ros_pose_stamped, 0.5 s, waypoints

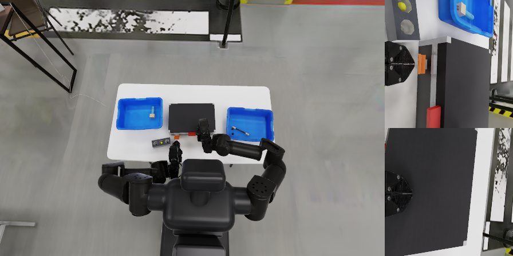R 443 -8 111, 67 14 -73, 21 -98 0, 0. L 334 145 68, 82 5 -57, 6 -100 1, 0. Camera 26 19 1330, 31 2 -95, 5 -100 0
right_pose: {position: {x: 0.4434, y: -0.0078, z: 0.1114}, orientation: {x: -0.924, y: -0.097, z: -0.367, w: 0.040}}
right_gripper: {position: 0.0000}
left_pose: {position: {x: 0.3338, y: 0.1454, z: 0.0685}, orientation: {x: -0.887, y: -0.030, z: -0.461, w: 0.012}}
left_gripper: {position: 0.0000}

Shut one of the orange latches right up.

right_pose: {position: {x: 0.4407, y: -0.0109, z: 0.1035}, orientation: {x: -0.927, y: -0.099, z: -0.359, w: 0.035}}
left_pose: {position: {x: 0.3494, y: 0.1480, z: 0.0692}, orientation: {x: -0.887, y: -0.029, z: -0.462, w: 0.014}}
